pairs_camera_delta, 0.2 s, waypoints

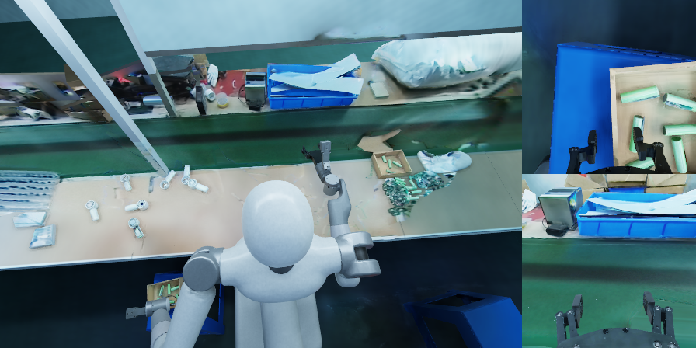R 255 -134 1251, -19 -72 67, 98 -17 8, 70. L -476 669 1230, -23 49 84, -20 -87 46, 43. Camera 1897, -2 -46 -89

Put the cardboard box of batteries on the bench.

L: position x=+0 y=+4 z=+7 rotation rx=+0.0 ry=+0.0 rz=+0.1 grip=-1
